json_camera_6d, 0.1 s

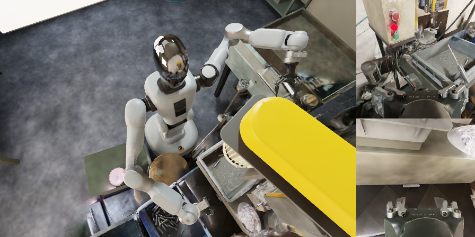R 227 566 1175, 58 22 79, 43 73 -53, 66. L 624 -129 1034, -2 97 25, -100 -3 4, 102. Camera 1212, 0 -36 -93
{"right": {"position": [0.227, 0.566, 1.175], "rotation": [0.693, -0.643, -0.328, 0.432, 0.733, -0.525], "gripper": 0.066}, "left": {"position": [0.624, -0.129, 1.034], "rotation": [-0.045, 0.248, -0.968, -0.999, -0.034, 0.038], "gripper": 0.102}}

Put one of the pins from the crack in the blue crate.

{"right": {"position": [0.257, 0.569, 1.218], "rotation": [0.687, -0.641, -0.342, 0.485, 0.755, -0.441], "gripper": 0.067}, "left": {"position": [0.624, -0.129, 1.034], "rotation": [-0.045, 0.248, -0.968, -0.999, -0.034, 0.038], "gripper": 0.102}}
